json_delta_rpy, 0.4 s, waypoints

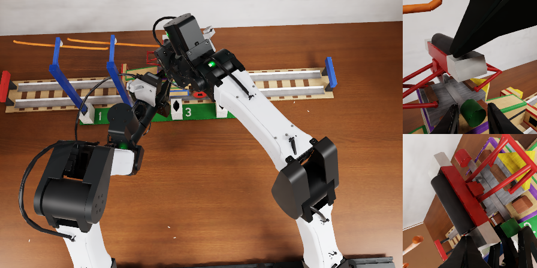R 500 90 218, 58 44 -68, -51 -46 -73, 0. L 487 95 163, 86 -51 3, -51 -86 0, 25. Camera 29 22 899, 37 -1 -93, -4 -100 0

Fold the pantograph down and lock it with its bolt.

{"right": {"position": {"x": -0.6, "y": 0.1, "z": -22.6}, "rotation": {"roll": -1.5, "pitch": 2.5, "yaw": 0.0}}, "left": {"position": {"x": -2.0, "y": 0.0, "z": -1.1}, "rotation": {"roll": -0.5, "pitch": -1.3, "yaw": 7.6}, "grip": 0.26}}
